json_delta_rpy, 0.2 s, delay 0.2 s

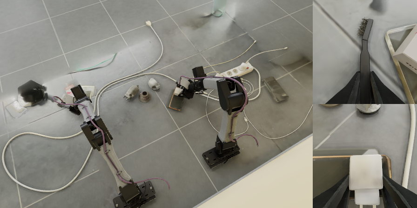R 421 -240 43, 43 43 -79, 70 -72 0, 44. L 623 402 14, 45 53 -72, 76 -66 -1, 14. Camera -93 178 1090, 43 -20 -88, -43 -90 0

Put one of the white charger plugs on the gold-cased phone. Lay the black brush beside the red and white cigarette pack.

{"right": {"grip": 0.00}, "left": {"position": {"x": 0.0, "y": -0.6, "z": 0.0}, "grip": 0.00}}
